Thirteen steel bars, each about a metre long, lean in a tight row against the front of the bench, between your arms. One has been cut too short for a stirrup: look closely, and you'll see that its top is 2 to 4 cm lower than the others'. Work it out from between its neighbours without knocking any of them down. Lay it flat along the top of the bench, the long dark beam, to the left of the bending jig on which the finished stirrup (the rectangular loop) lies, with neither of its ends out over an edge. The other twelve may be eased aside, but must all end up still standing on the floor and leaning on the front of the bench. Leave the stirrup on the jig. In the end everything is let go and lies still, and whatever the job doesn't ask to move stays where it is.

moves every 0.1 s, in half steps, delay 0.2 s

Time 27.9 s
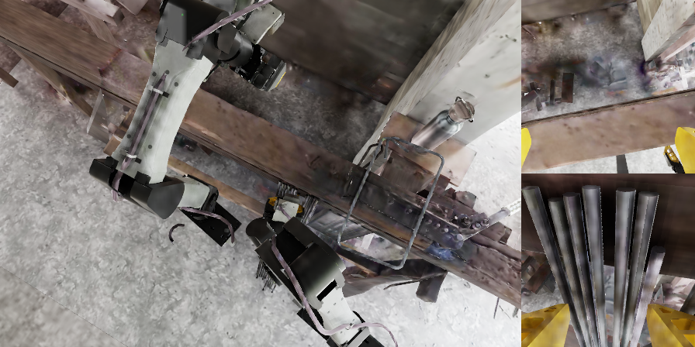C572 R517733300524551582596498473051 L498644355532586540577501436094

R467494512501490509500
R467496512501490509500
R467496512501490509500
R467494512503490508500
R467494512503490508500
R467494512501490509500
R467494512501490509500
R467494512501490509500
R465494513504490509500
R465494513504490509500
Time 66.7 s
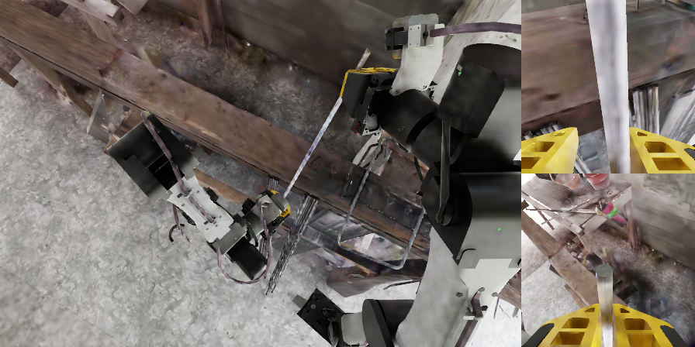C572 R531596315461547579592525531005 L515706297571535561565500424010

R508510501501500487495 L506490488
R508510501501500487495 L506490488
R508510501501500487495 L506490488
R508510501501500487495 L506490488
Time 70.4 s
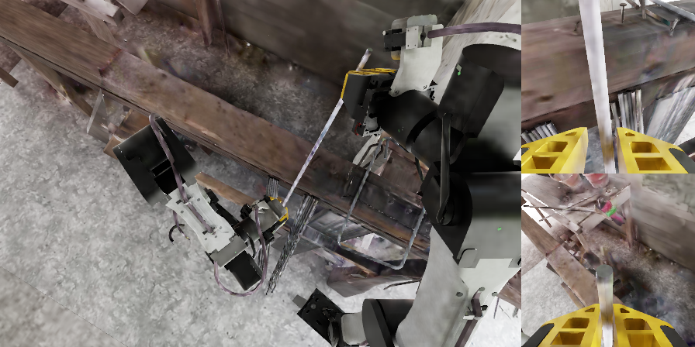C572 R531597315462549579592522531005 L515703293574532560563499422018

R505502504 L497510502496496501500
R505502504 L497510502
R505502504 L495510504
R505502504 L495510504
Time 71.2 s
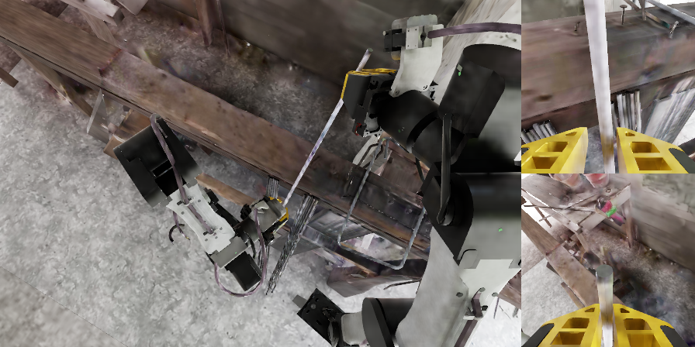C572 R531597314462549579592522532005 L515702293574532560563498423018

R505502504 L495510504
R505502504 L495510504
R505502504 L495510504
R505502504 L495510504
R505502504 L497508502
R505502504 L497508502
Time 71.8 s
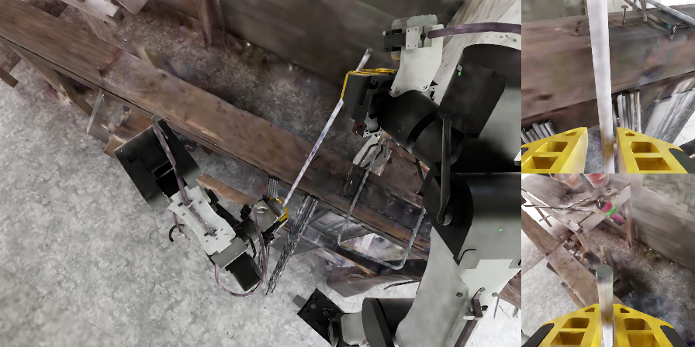C572 R531597314462549579592522532005 L515702293573532560564497423018

R505502504 L497508502
R505502504 L497508502
R505502504 L497508502
R505502504 L497508502
R505502504 L497508502
R505502504 L497508502
R504502505 L498508504
R505502504 L500510503
R505502504 L500510503498500504482
R505502504 L500508503498500504483
R505502504 L495508506502500506493
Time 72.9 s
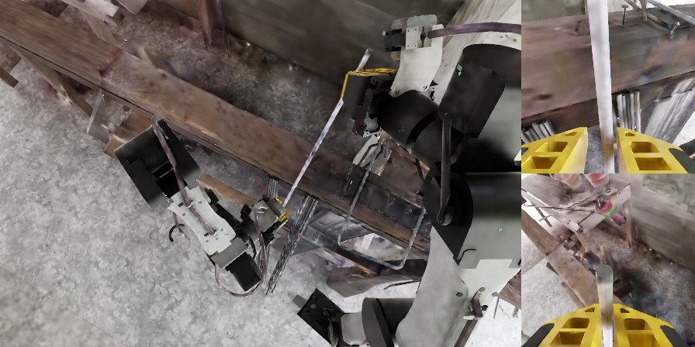C572 R531597314462549578592522532005 L515703293574532560564496423013

R505502504 L495508506502500506493
R505502504 L496508505502500506493
R505502504 L496508505502500506493
R505502504 L495508506502500506493
R505502504 L495508506502500506493
R505502504 L495508506502500506493
R505502504 L495508506502500506493
R505502504 L495508506502500506493
R505502504 L496508505502500506493
R505502504 L496508505502500506493
R505502504 L496508505502500506493
R505502504 L496508505502500506493
R505502504 L495508506502500506493
R505502504 L495508506502500506493
R505502504 L494506505502500506493
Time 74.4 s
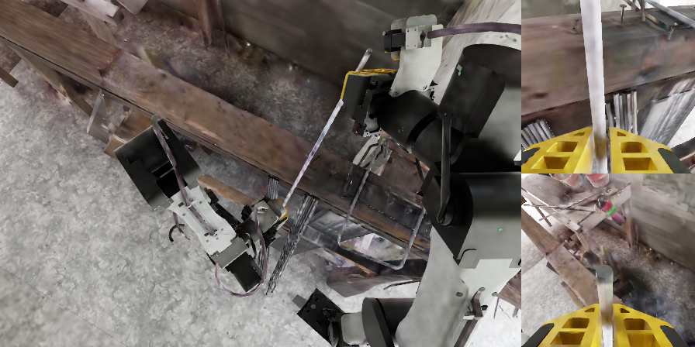C572 R531597314462549578592522532005 L515703292574532560564494424008

R505502504 L495506504502502506493
R505502504 L495506504
R505502504 L495506504
R504502505 L495506504
R504502505 L495506504
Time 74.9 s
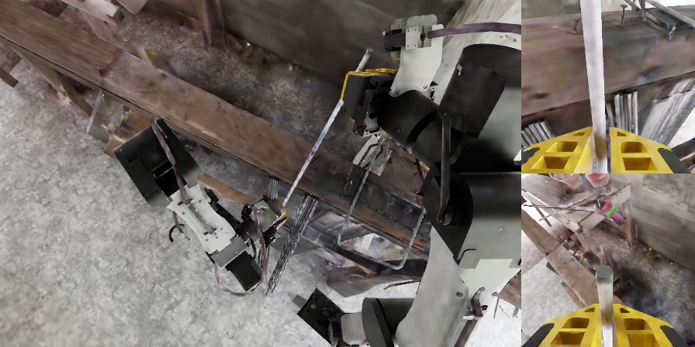C572 R531597314462549578592522531005 L515703293574532559564495423008

R504502505 L497506502
R505502504 L497506502
R504502505 L497506502
R504502505 L497506502
R505502504 L497506502
R504502505 L497506502
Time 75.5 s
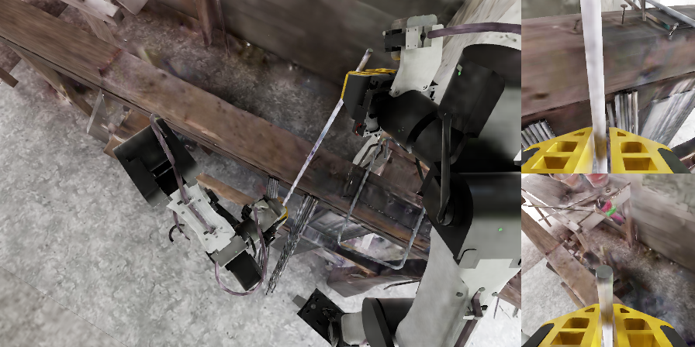C572 R531597314462549578592522531005 L515703293574532559564495423008

R504502505 L495506504
R504502505 L496506501
R504502505 L496506501
R504502505502502496519 L496506501
R504502505502502496519 L496506501
R502502503502500496514 L497504502
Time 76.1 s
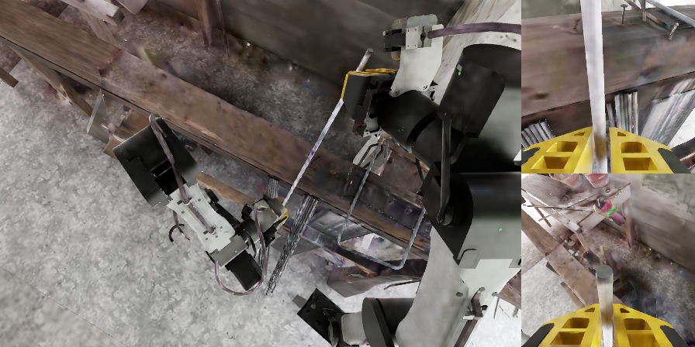C572 R531597314462549579593521531007 L515703293574532559564495423008

hold
hold
L502496499
R511488475500500500536 L505484514498490501493
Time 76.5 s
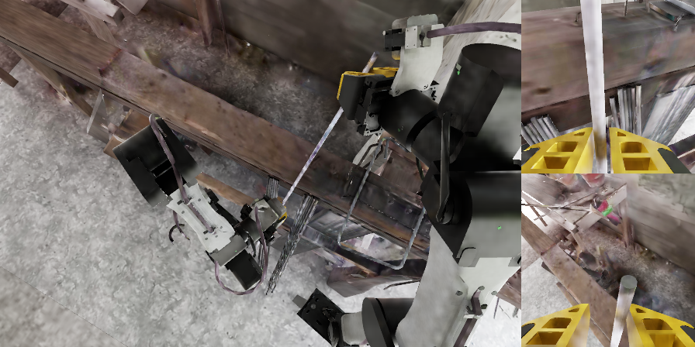C572 R532598315464549579593519530023 L515704293573535559564496423008

R525478450500502500536 L509470526494480505493
R535466433501502502517 L517456527490476503493
R539476432500506500500 L529444519475472493493
R545494440497510500500 L530438520473470490493
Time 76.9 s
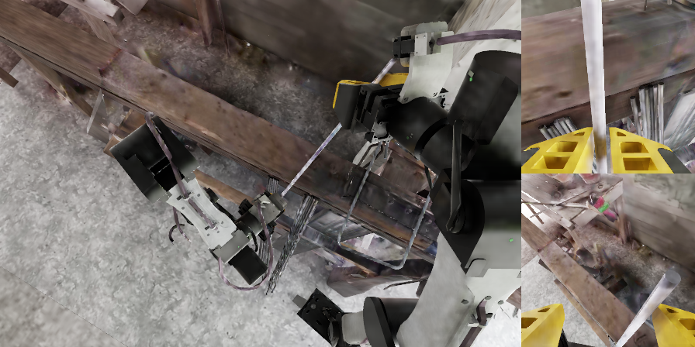C572 R536596309467552579594519527059 L513704299564540566570507429008

R552520450489514498500 L527432527482472489493
R556536452483518497500 L525426534485472486493
R557546456482522499500 L522422541485470486493
R554548466482522499500 L522422541485470483493
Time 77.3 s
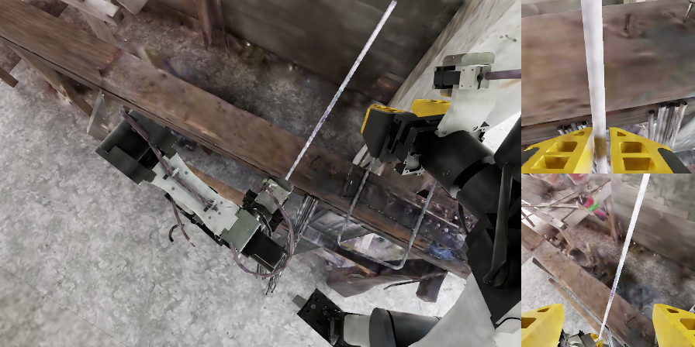C572 R545596299474553580596518519059 L513699305549552570581503441008

R559552469482526496500 L519420546487470482493
R566552469482528496500 L513418552488470484493
R565550470484528495500 L510418552488472484493
R566550469483528493500 L506416552490470483493
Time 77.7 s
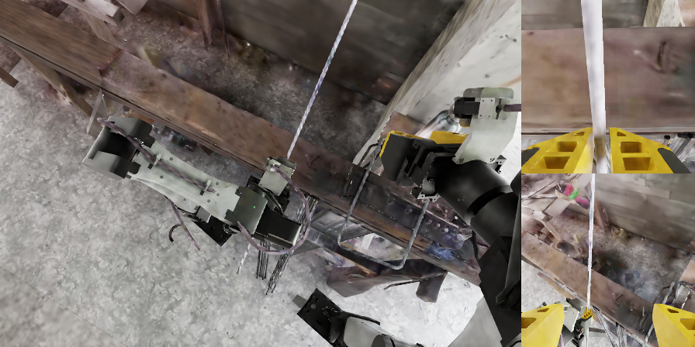C572 R553603293483561577598520506059 L511693313535561572590501456008

R568552468483528493500 L498416558488470484493
R566552469483528493500 L497420557491470484493
R568552468481528494500 L492418560490470483493
R570552467481530494500 L486418562491470484493
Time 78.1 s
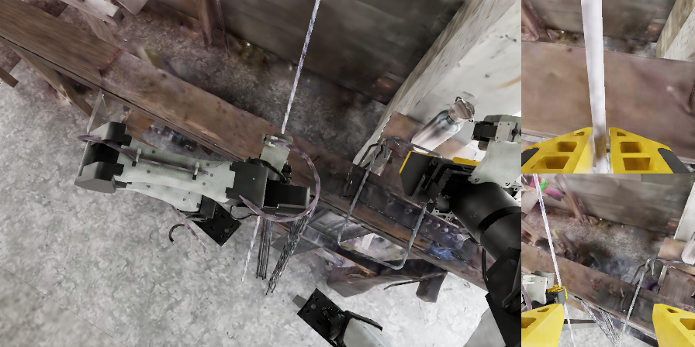C572 R563611288496568573598517490059 L508686321522568570596499472008

R567552466481528494500 L482422560493470483493
R566554465481528494500 L478422558494472485493
R569554462480528492500 L472424560492470486493
R566550465480528492500 L474426559494472485493
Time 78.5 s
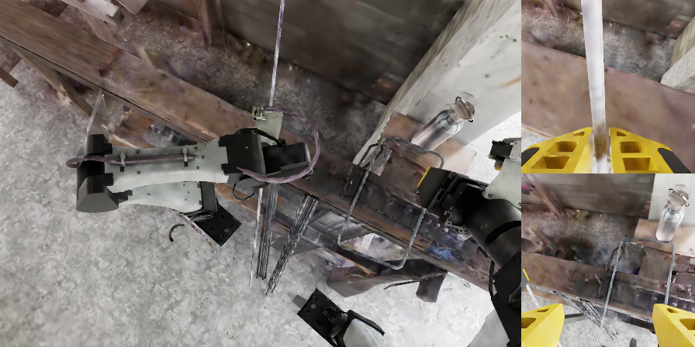C572 R572618283507574567596514475059 L502680330509576565599499488008

R567550463480528492500 L471430558494472485493
R571554461480530492500 L465436557492472489493
R565552460481528494500 L466440555492474489493
R567552459481528494500 L463442554492474489493
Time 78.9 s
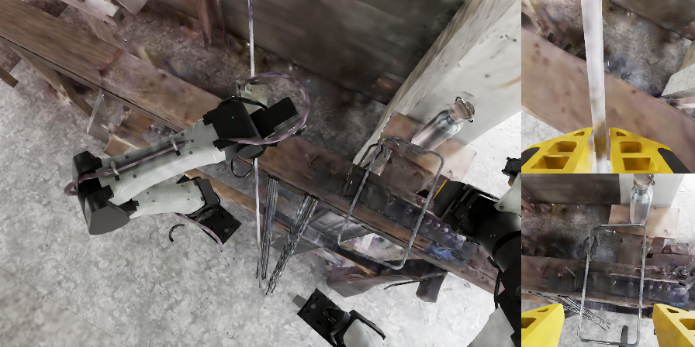C572 R581624278516579559592509462059 L495675337501581558600497503008

R568552458480530492500 L460444554491474487493
R564550459480528492500 L462448553493474487493
R542536469485520496500 L458452555492474486493
R522520479489512498500 L451454558489472485493
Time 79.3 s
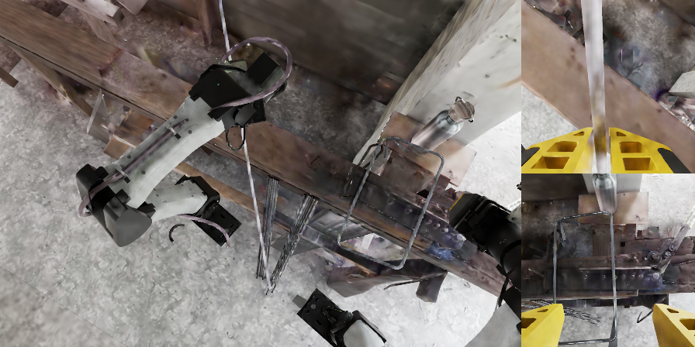C572 R592633273527583548585502448059 L485671344492589545598498520008

R511510487493506497500 L459458552494476485493
R509508491494506499500 L459464552495478484493
R507508493494506499500 L453466554494476482493
R507508493497504500500 L454468553495478484493
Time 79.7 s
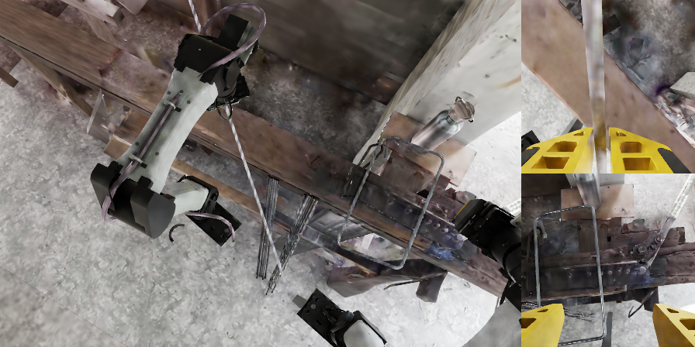C572 R594635271530584545584500445059 L476670351491594533594497534008

R505506494 L453474554497478482493
R504508492 L447476556498476480493
R504508492496504501500 L447478556499476481493
R504508492496504501500 L444484558501476482493
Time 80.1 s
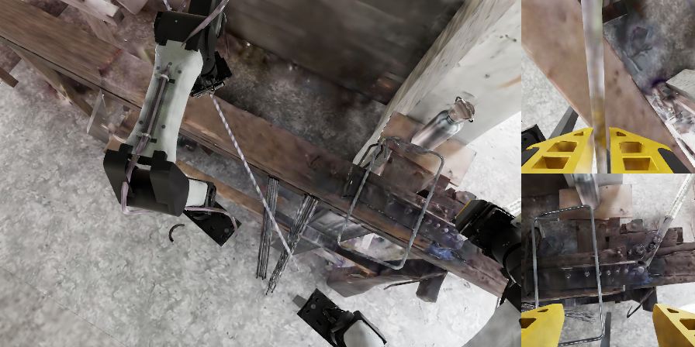C572 R594635271530584545583499445059 L466670357495598521588494548008

R505506494496504501500 L441486558504476482493
R505506494 L436490559503474480493
R504506495 L457484546507482485493
R504506495 L456488545508482487493
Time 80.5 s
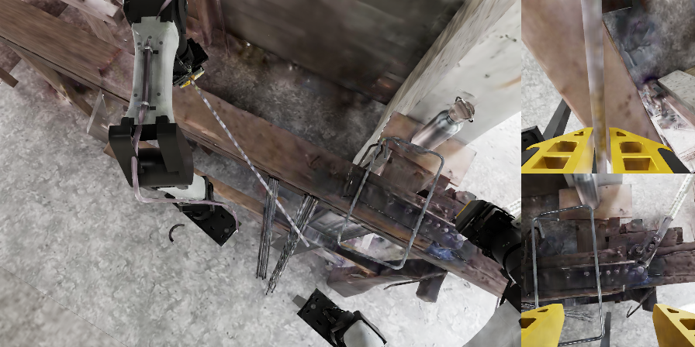C572 R594635271530584545583499445059 L455673364502599515580489560008

R504506495 L446490549511480487493
R504506495 L431496555509476486493
R504506495 L448492548510480490493
R504506495 L449494549511480492493
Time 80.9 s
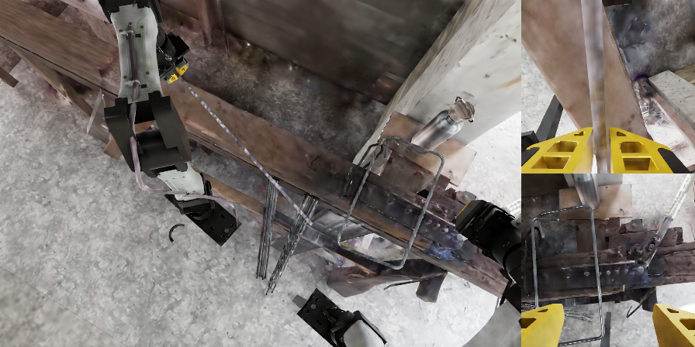C572 R594635271530584545583499445059 L446676368509599512573485567008

R504506495 L442494552516480491493
R503506498 L425502560515476489493
R503506498 L441498548513480493493
R503506498 L442500547514480495493
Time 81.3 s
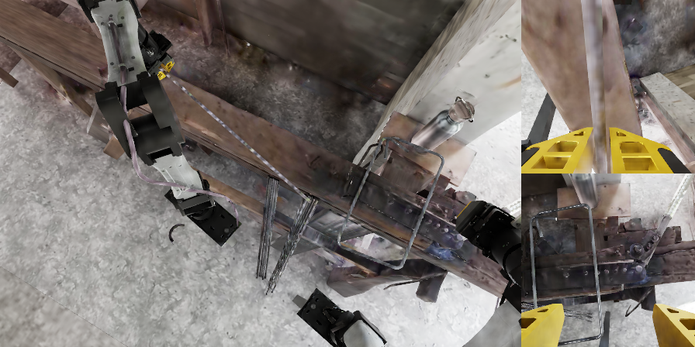C572 R594635271531584544583499444059 L437680372515598512565481574008

R503504498 L439500549516480495493
R502506499 L427506553516478495493
R502504499 L437502543512480496493
R503506498 L448500540513482498493
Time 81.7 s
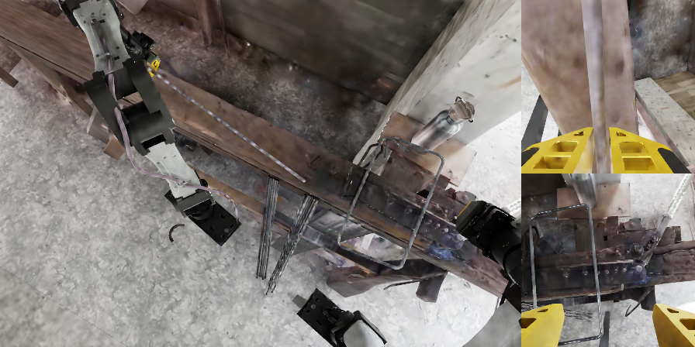C572 R594635271531584544583499444059 L429684375518597514559478578008

R502506499 L455494540517484500493
R502504499 L455492540517484500493
R502506499 L459490535513486501493
R502506499 L463490534513486501493
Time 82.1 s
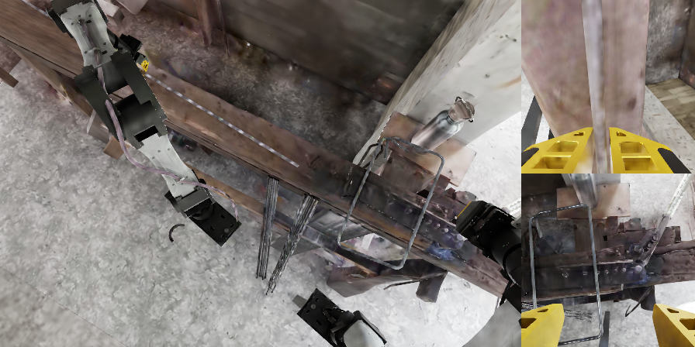C572 R594635271531584544583498444059 L422689377520597516553475581008

R502506499 L467486534514488502493
R502504499 L469482532514488502493
R502506499 L471482531512488503493
R502504499 L470482534512488503493
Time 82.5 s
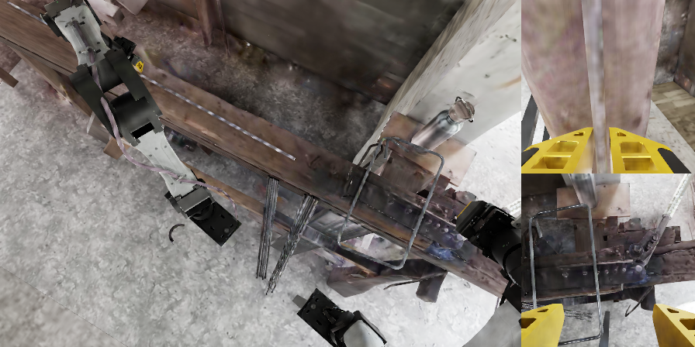C572 R595635271531584544583498444059 L418692378521596518549474583008

R502504499 L469484532512488503493
R502504499 L474482532512490503493
R502504499 L477478529512490503493
R502504499 L481474529512490503493
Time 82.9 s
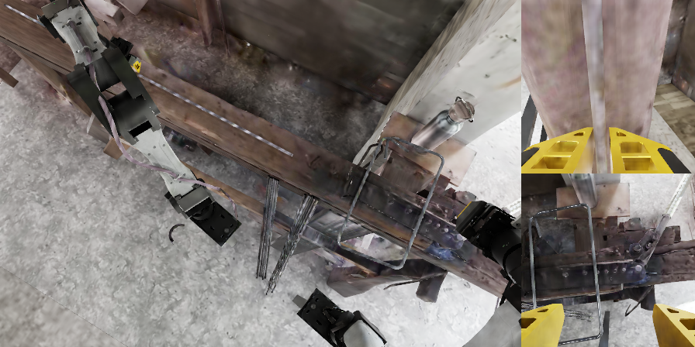C572 R595635271531584544583498444059 L416693379521596518548473584008

R503504500 L483474527512492503493
R503504500 L483474527511492505493
L483474527511492505493
L484476526511492505493
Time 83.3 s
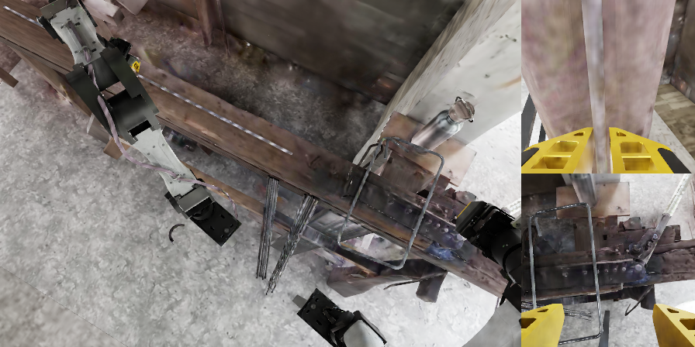C572 R595635270531585543583498444059 L415693380522596519547473584008

L483476525511492505493
L485476523511492505493
L485476523511492505493
L485476523511492505493
L485476523511492505493
L485476523511492505493
L488478521508492504493
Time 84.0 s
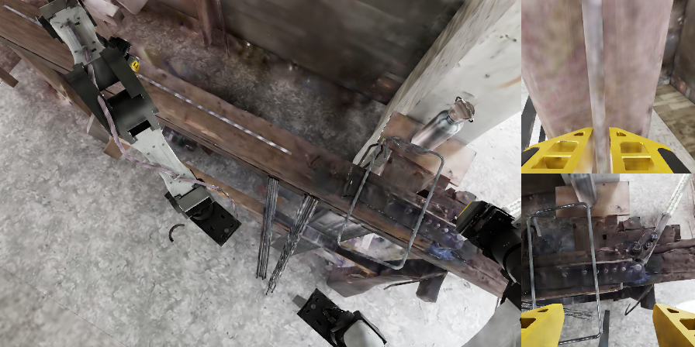C572 R595635270531585543583498444059 L415693380521596520548472583008

L491484514507492503493
L496492508503494500493
L498496504
L500496503
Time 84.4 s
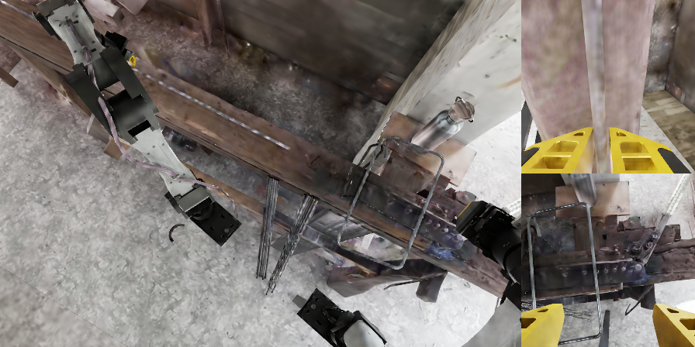C572 R595635270531585543583499444059 L413691383519595524547470583008

L500496503
L500496503
L500496503
L500496503
L500496503
L500496503
L498496501
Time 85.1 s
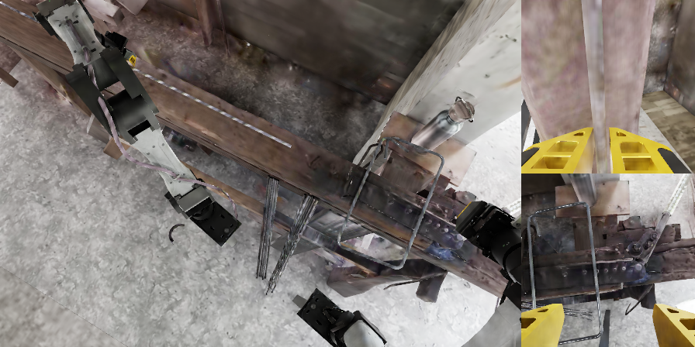C572 R595636270531585543583499444059 L413691383519595524546470584008

L498496501
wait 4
L500504500
L500510500
L500514500
L504520495
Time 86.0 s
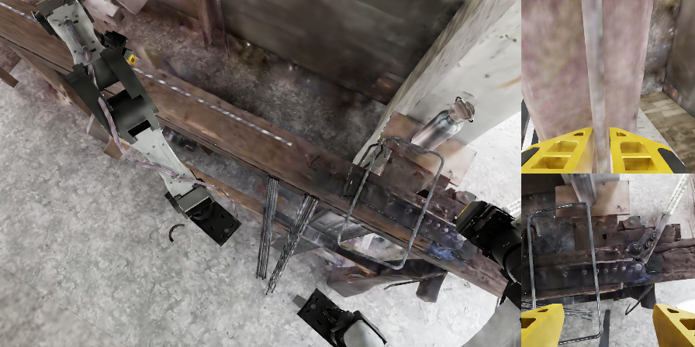C572 R595636270531585543583499444059 L413691383518595525545469584008

L506528491
L508532487495500496493
L511536485492500496493
L511536485492500496493
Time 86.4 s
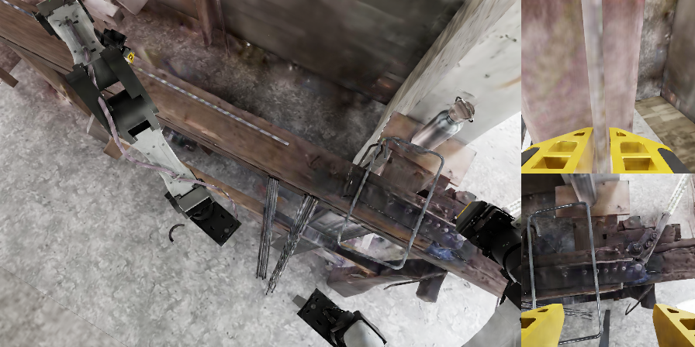C572 R595636270531585543583499444059 L412691385517595527546468583008

L511534485494500495493
L513536483492500496493
L511538482492500496493
L511536485492500496493
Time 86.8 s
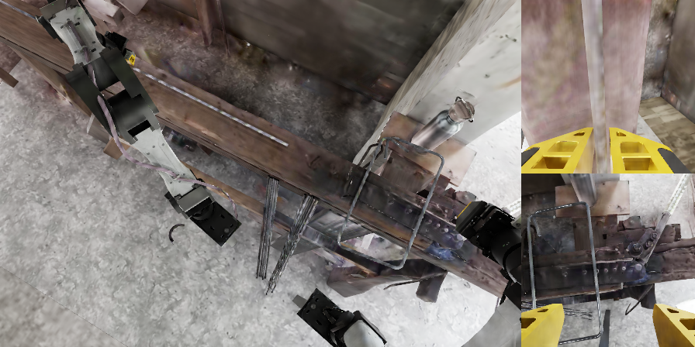C572 R595636270531585543583499444059 L412694385517595527546468583008

L513536483492500496493
L511538485492500496493
L511538482491500494493
L511540482491500494493
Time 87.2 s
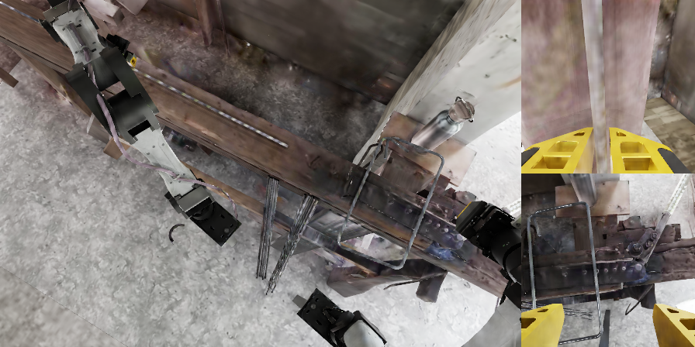C572 R595636270531585543583499444059 L412696385516595528546468583008

L513542483492500496493
L511544482491500494493
L513544481491500494493
L510544483492502496493
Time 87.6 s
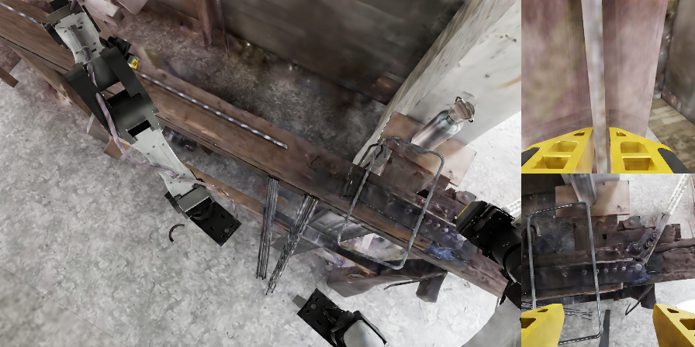C572 R595636270531585543583499444059 L412698385517595528545468583008

L510544483492502496493
L509546481490502497493
L507548483489500498493
L506548481489500498493
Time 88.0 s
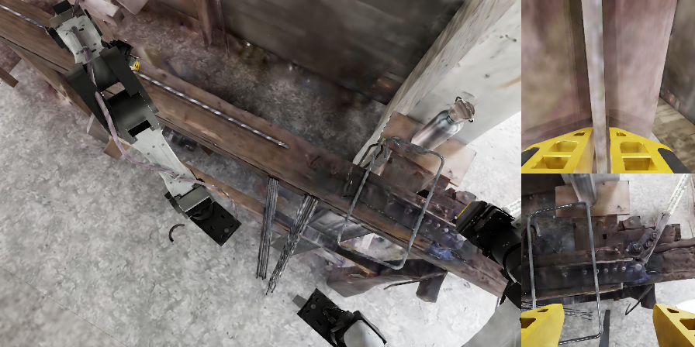C572 R595636270531585543583499444059 L413700385518594529545466583008

L500500500500500500493
hold
hold
hold
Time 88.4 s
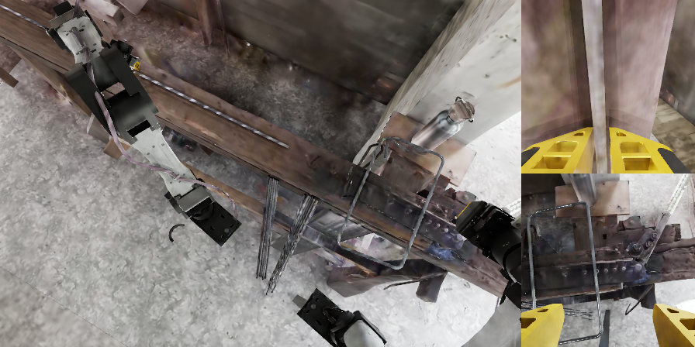C572 R595636270531585543583499444059 L413700385518594529545465583008

L500500500500500500519
L500500500500500500519
L499500498498500501514
L500508493
L497484490498500501500
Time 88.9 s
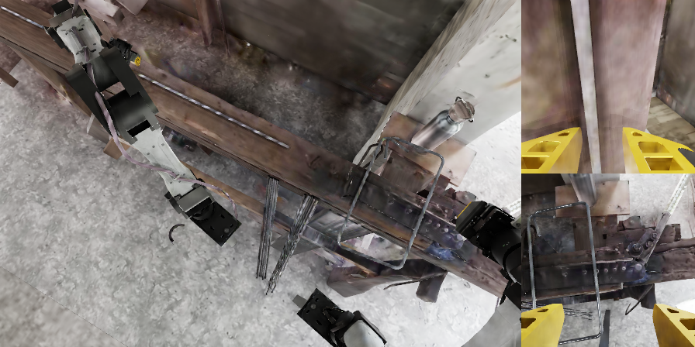C572 R595636270531585543583499444059 L412699386518593531545464582026

L497460485
L492420479510500507500
L488392477522500514500
L488368474531502519500
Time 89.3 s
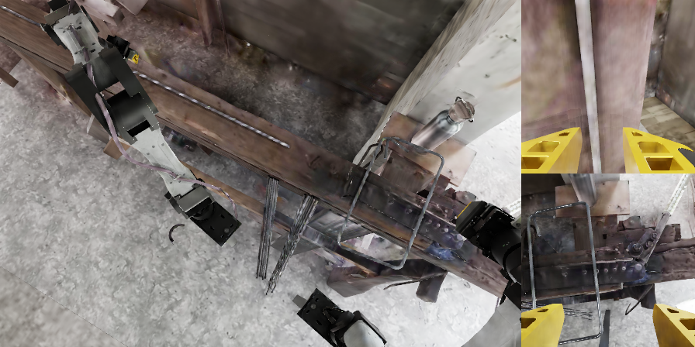C572 R595636270531585543583499444059 L411694386518593532544463582026

L490358473535504521500
L499408478523504515500
L505460484507504507500
L507502490
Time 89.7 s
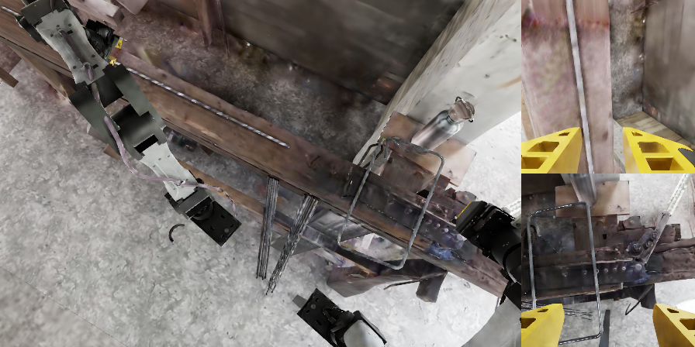C572 R595636270531585543583499444059 L408671383507586550547453574026

L506514491494504499500
L504514492494504499500
L504514492494504499500
L504514492494504499500
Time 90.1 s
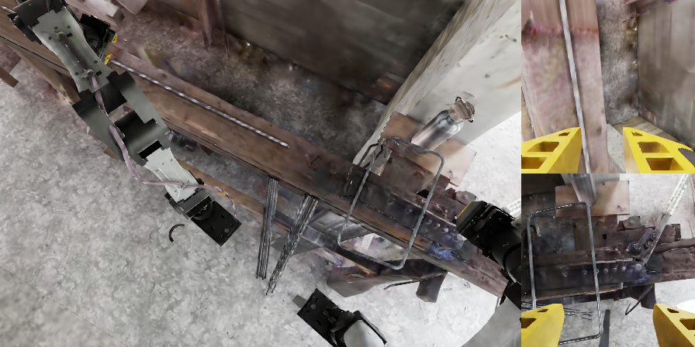C572 R595636270531585543583499444059 L409670383507586551548452573026

L504514492494504499500
L503514490494502499500
L503514490493502500500
L503514490493502500500
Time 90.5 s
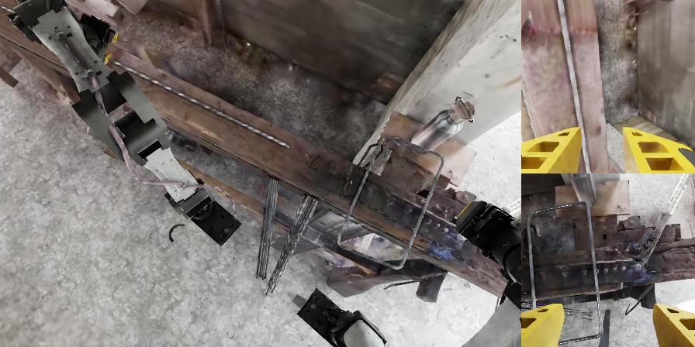C572 R595636270531585543583499444059 L409670383507585551548452573026

L503514490493502500500
L503514490493502500500
L503514490493502500500
L501512494
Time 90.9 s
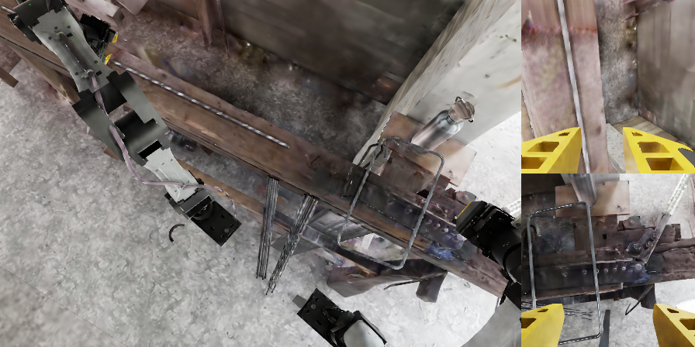C572 R595636270531585543583499444059 L409670383508586551548452573026

L499512496
L499512496
L499510496
L499510496
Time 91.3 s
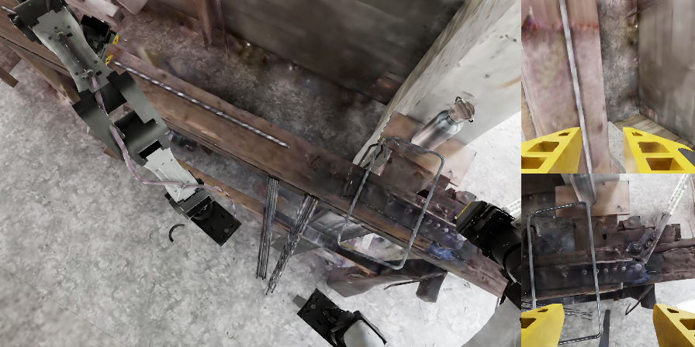C572 R595636270531585543583499444059 L409670383508586550549452573026

L499510496
L499510496
L498510497
L500510497
L499510498
L499508498
L500510497
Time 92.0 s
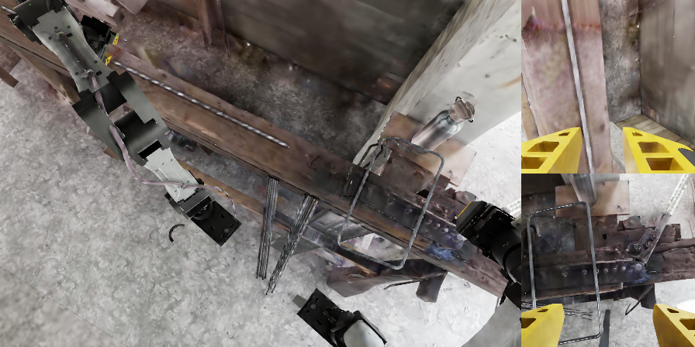C572 R595636270531585543583499444059 L409670382508586550549453574026

L502508499
L502508499
L502508499
L500508500
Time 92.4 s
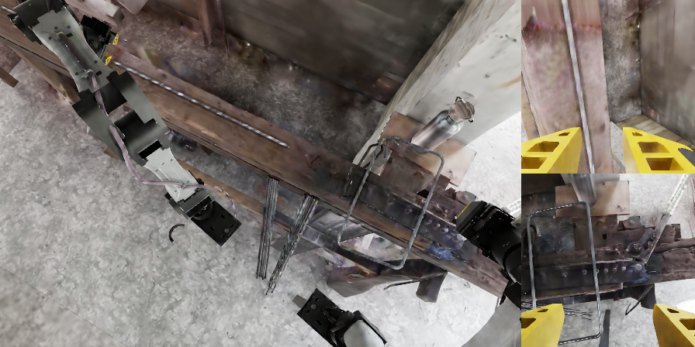C572 R595636270531585543583499444059 L409670382507586550549453574026

L499508498
L499508498
L500508500
L502508499
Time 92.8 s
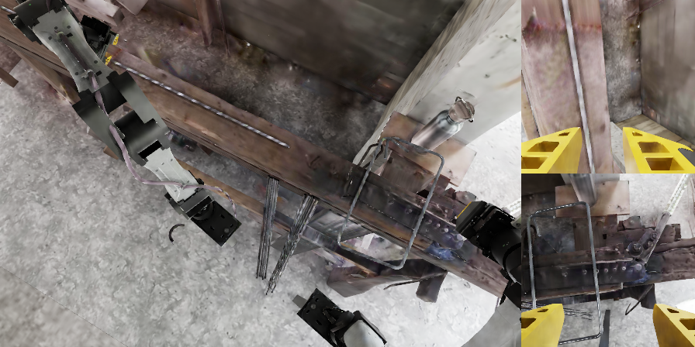C572 R595636270531585543583499444059 L409670382507587550549454574026

L502508499
L502508499
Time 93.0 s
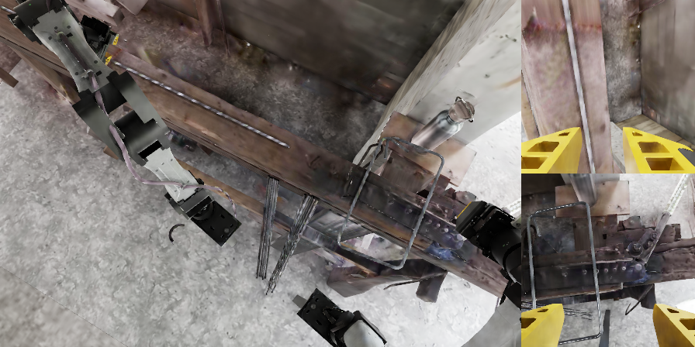C572 R595636270531585543583499444059 L409670382507587550549454574026

done
